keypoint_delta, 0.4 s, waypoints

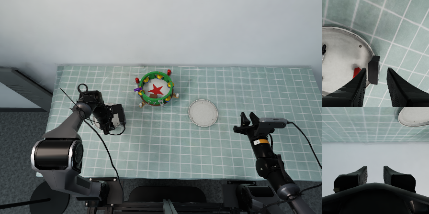R 351 680 249, 2 39 92, -100 0 2, 29. L -237 794 242, 4 99 -14, 28 -15 -95, 30. Camera 851, 0 92 39, 100 0 0

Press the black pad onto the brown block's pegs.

R500500500505500500496500500 L498508501502498495500500504
